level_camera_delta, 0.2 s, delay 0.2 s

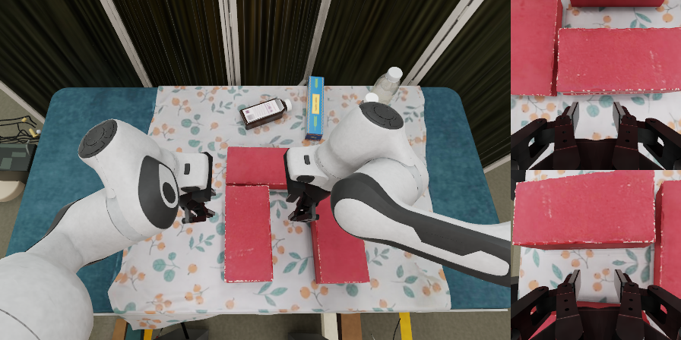R 98 708 195, -31 93 -19, -5 19 98, 40. L -102 691 200, 36 93 -2, 1 -2 -100, 41. Camera 852, 1 93 38, 100 -1 0

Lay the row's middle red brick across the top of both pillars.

R541502563510502487501 L489521552494500511501
